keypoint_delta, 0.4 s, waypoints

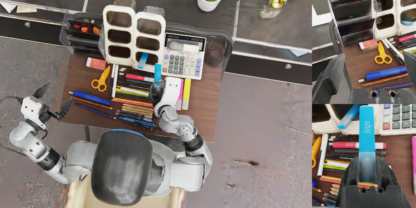R 15 920 210, -20 64 74, 94 34 -5, 24. L -300 844 179, 48 28 84, 87 -3 -49, 84. Camera 1014, 1 99 17, 100 -1 0

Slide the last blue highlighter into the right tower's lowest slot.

R480493521500508493492504495 L500500500
